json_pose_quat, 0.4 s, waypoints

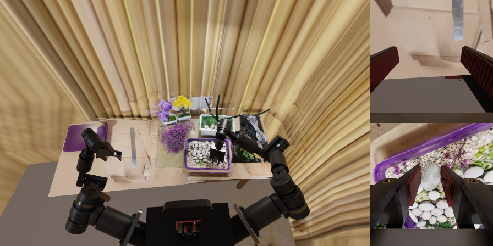R 354 -209 70, -7 -2 -100, 42 91 -5, 29. L 377 457 173, 1 -3 -100, -1 -100 3, 86. Camera -118 3 1385, 52 -1 -85, -5 -100 -2
{"right": {"position": [0.354, -0.209, 0.070], "rotation": [0.032, -0.215, -0.976, 0.019], "gripper": 0.029}, "left": {"position": [0.377, 0.457, 0.173], "rotation": [0.013, 1.000, -0.006, 0.007], "gripper": 0.086}}

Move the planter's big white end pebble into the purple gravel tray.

{"right": {"position": [0.353, -0.210, 0.052], "rotation": [0.032, -0.220, -0.975, 0.017], "gripper": 0.000}}
